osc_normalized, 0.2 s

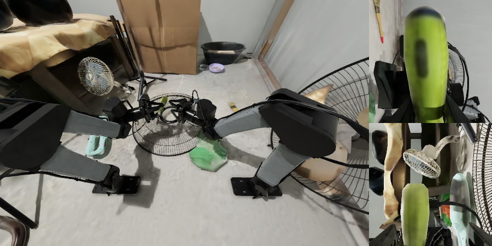R 321 68 192, 56 83 -1, 1 -1 -100, 60. L 297 116 208, 32 -95 6, -2 5 100, 26. Camera -69 -3 548, 62 2 -78, 1 -100 -1

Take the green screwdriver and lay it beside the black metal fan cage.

[-0.001, 0.001, 0.009, 0.007, -0.010, 0.004, -0.24, 0.000, 0.000, 0.000, 0.003, 0.004, 0.003, 1.00]
